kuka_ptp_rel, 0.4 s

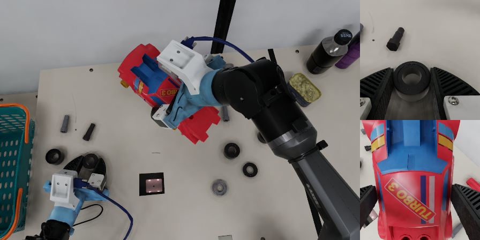R joints 23 100 -99 17 61 -29, 408 -52 228, 39 44 -81, 73 -68 -1, 95. L joints -16 104 -7 1 -65 -1, 322 200 16, 86 -23 -46, -26 -97 0, 44. Camera 169 -44 723, 33 -3 -94, -11 -99 -1

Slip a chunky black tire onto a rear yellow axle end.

R: GRIP(53.7)
L: PTP_REL {A1 0.03, A2 -13.22, A3 -4.41, A4 0.53, A5 23.83, A6 -0.95}
L: GRIP(29.8)
